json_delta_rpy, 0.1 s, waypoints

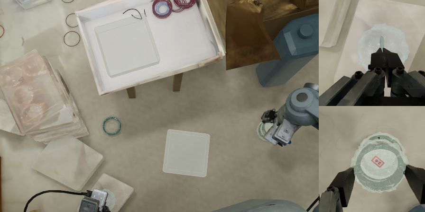R 247 -374 65, 0 0 -100, 77 64 0, 63. L 177 214 86, 29 -18 -94, -54 -84 0, 3. Camera 139 45 1330, 22 -6 -97, -29 -96 0

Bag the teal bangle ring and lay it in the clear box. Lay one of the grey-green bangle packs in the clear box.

{"right": {"position": {"x": 0.5, "y": 0.2, "z": 14.5}, "rotation": {"roll": 0.0, "pitch": -0.2, "yaw": 0.1}, "grip": 0.49}, "left": {"position": {"x": -0.2, "y": -1.1, "z": 13.5}, "rotation": {"roll": -0.4, "pitch": -0.7, "yaw": 0.4}, "grip": 0.00}}
